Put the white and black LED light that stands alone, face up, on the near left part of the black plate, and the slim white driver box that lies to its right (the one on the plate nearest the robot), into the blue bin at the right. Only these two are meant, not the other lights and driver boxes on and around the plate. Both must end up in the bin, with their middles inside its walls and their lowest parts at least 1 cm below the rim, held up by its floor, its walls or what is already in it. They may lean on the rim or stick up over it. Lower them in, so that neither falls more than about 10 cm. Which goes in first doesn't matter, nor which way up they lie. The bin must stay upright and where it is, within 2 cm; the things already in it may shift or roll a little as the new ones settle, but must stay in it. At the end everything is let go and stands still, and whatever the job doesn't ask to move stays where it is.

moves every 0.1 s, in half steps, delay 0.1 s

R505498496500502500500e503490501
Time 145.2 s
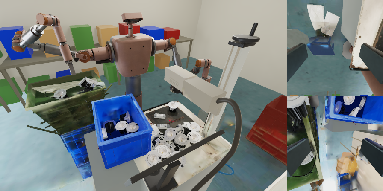C535 R388594448517595475544470415078e303556474 L616669495500600502413501451078e597656544

R521492488499510498500e513464500 L500496496
R544484475497518499500e529428498 L500496496
R572478465495522498500e552394490 L501498497
R602480458495524498500e579370477
R634492459496520495500e609360460
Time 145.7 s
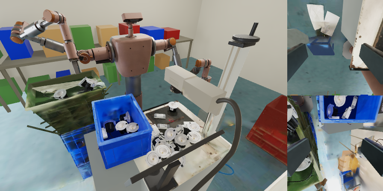C535 R401590443516594470531466411078e311541473 L616669495500600502413501451078e596656544

R665512469498514494500e642362441
R692538489504508492500e674378423
R710566521512500491500e699406410
R718592558521492488500e714440404
R709608598529488487500e715476408
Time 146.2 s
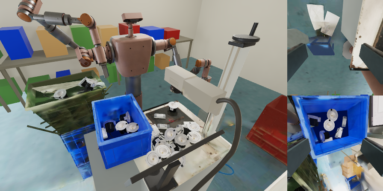C535 R448597442523593471519467408078e350513457 L616669495500600502413501451078e597656544

R684614630536488487500e708508417
R653606648539488490500e688530431
R616588647536490493500e658542448
R581564622530494495500e619542465
R545536577518496498500e569530479
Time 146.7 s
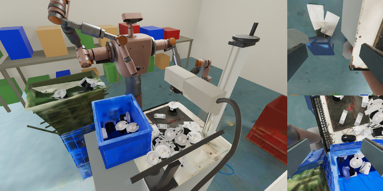C535 R487621475534594502525493403078e394514441 L616669495500600502413501451078e597656544

R517516528508498499500e526514490
R503506503
R500504494
R500502494
R500502494
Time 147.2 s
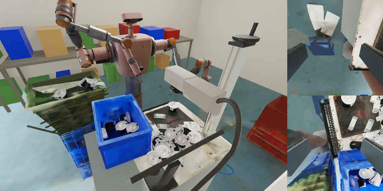C535 R492623483535593508527498404078e402517439 L616669495500600502413501451078e597656544

R500502494
R500502496
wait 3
R512510491501504502500e513506495
R540542470503514503500e546526485
R574588445505526502500e587556475
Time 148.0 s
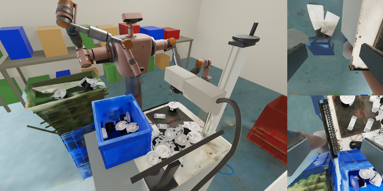C535 R494625480535593508524499403078e405520437 L616669495500600502413501451078e597656544

R595638429506532504500e619586469
R601674427504532505500e638612475
R595696435500530506500e640630487
R583698453498526505500e630636501
R569678474496518501500e612626514
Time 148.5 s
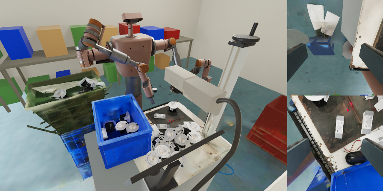C535 R518663463534594501495502400078e432542432 L616669495500600502413501451078e597656544

R553638493496510500500e582602521
R531584503e549564516
R512536504e520528508
R503508503
hold
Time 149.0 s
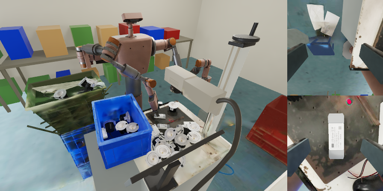C535 R527687461534594497488501401078e448561435 L616669495500600502413501451078e597656544

hold
hold
R506512498500502500476
R509522497500500500476
R510528498500500500490e495552481
R510528498e488562474
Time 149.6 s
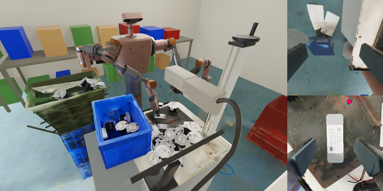C535 R528689460534594496488500401057e449564435 L616669495500600502413501451078e597656544

R513528501
R511524500
R508518499e488546485
R506514500e482550481
R503508503502500499460
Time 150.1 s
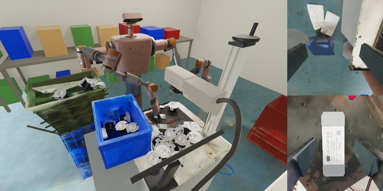C535 R531696460534594496487500401056e448576431 L616669495500600502413501451078e597656544

R501504502502500499460
R500500500500500500464
R500500500500500500473
R500500500500500500473
R500500500500500500473
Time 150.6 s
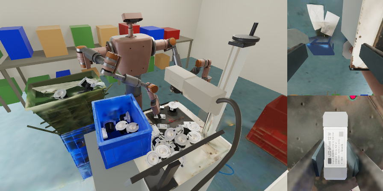C535 R531696460534594496488500401028e446578430 L616669495500600502413501451078e597656544

R500478500
R500456500
R497420497499502496490
R491394493497504492490e457448475
R484382487496508489490e442444470
R481382483497510486490
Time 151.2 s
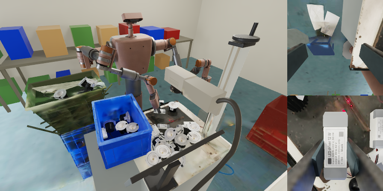C535 R529679459536593494485500401028e440568427 L616669495500600502413501451078e597656544

R471386479495510487490
R462390473495510487490
R453396466495510487490
R446400462495510487490
R438406459495510487490
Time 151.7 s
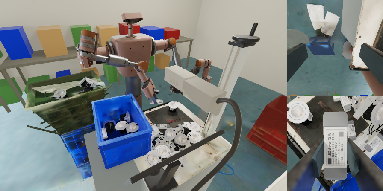C535 R520652453546588488475499403028e423550423 L616669495500600502413501451078e597656544

R433410457494512485490
R426418450494512485490
R424424449495512487490
R421430446495512487490
R418432445495512487490
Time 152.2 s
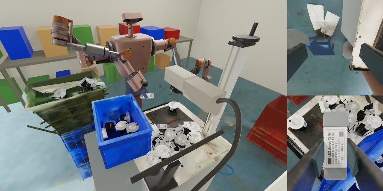C535 R500630440555581478465499406028e392536423 L616669495500600502413501451078e597656544

R416436446495512487490
R414438444495512487490
R414438444497512486490
R414436446496514484490
R450460467498510490490e418498532
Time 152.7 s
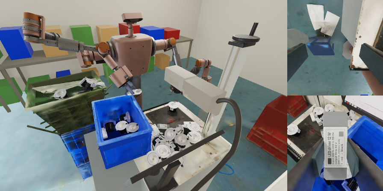C535 R479614427561572469455500411028e362534427 L616669495500600502413501451078e597656544

R483486489e475492518
hold
hold
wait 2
R497538492505504507490e517504489
R483632476518514521490e561520463
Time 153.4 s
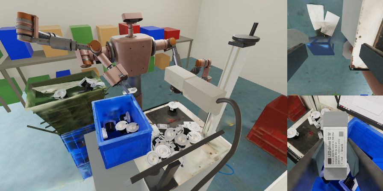C535 R477614425561573468453501412028e359536428 L616669495500600502413501451078e597656544

R457738469530524536490e606546435
R425794483532526546490e632572426
R410776503525520546490e628584436
R426688514516512532490e589566459
R464582511506504515490e539532484
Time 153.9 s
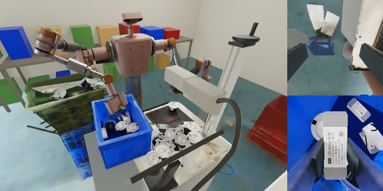C535 R462669421530593477437502423028e379547417 L616669495500600502413501451078e597656544

R492518501
hold
hold
hold
R500500500500500500523
R500500500500500500523
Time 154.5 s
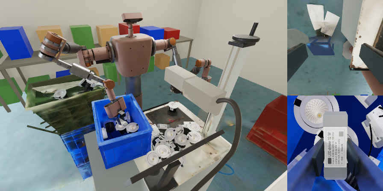C535 R460676422526594478436500423035e383550415 L616669495500600502413501451078e597656544

R500500500500500500516
hold
hold
hold
R502478499
R502456499
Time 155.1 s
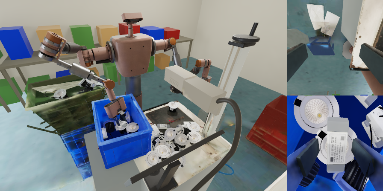C535 R460675422526594478436500423050e382549415 L616669495500600502413501451078e597656544

R508422499498496494528
R513398500493490488528
R523388500488484479510
R532390501486480473500
R550398503485478471500
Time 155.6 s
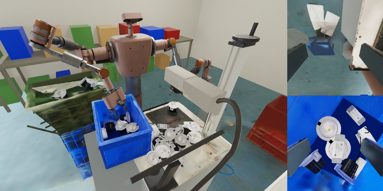C535 R463653422538589476443502418078e372539421 L616669495500600502413501451078e597656544

R565406504485478469500
R581422506485478469500
R592434507483478472500e515494499
R595438508483476472500e521500494
R593436510483474472500
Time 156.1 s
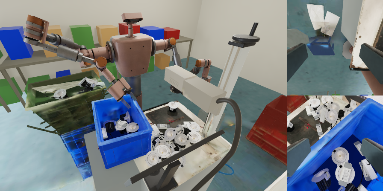C535 R483632423564572475462502408078e365536425 L616669495500600502413501451078e597656544

R553462506492486484500
R516488503498496494500
hold
hold
hold
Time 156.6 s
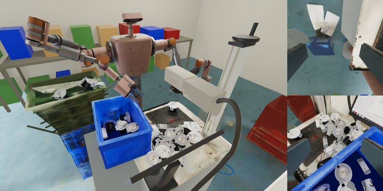C535 R492625425574564477471500404078e368538423 L616669495500600502413501451078e597656544

hold
R509504497e509500497
R535514491499494496500e534504489
R572526486498486494500e568508481
R601546491495478493500e602516477
R623566504495470493500e630528476
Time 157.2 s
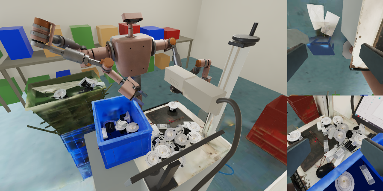C535 R502629423577561482476500403078e378539421 L616669495500600502413501451078e597656544

R633588526494460496500e651544481
R634606551497452497500e663558491
R626624582496446501500e668570504
R608634609496440506500e667580520
R586634630496436508500e655586534
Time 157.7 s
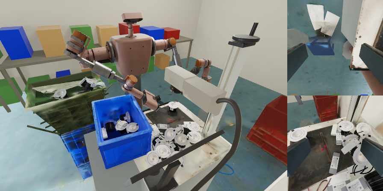C535 R535652435581558512516498401078e414552419 L616669495500600502413501451078e597656544

R562628635497438510500e640584544
R543614629498446511500e619576552
R526592612496454512500e595564550
R513566587497464510500e567548543
R507540553498478505500e540528528
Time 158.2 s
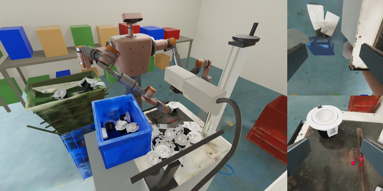C535 R547680465561565545559500420078e444569429 L616669495500600502413501451078e597656544

R503518520499492503500e517512511
R501504504
hold
hold
hold
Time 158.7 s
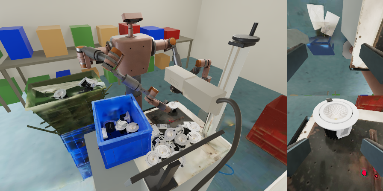C535 R548684470557566548564500424078e449574433 L616669495500600502413501451078e597656544

R507506506
R516512513501500497500
R520516518
R520516518503500497500
R520514518e501538497
R519516517503500497500
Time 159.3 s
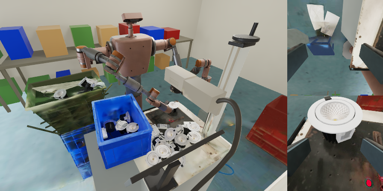C535 R551687472558565549564500423078e450578433 L616669495500600502413501451078e597656544

R516510513
R515512512503500497500
R518514515
R519516517503500497500
R520514518
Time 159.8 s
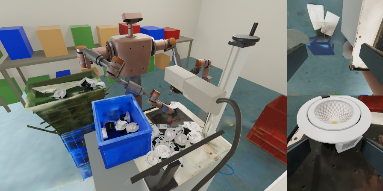C535 R556691476560562550564500423078e451587433 L616669495500600502413501451078e597656544

R520516518503500497500
R521514518
R516510513
R512506510
R510506509
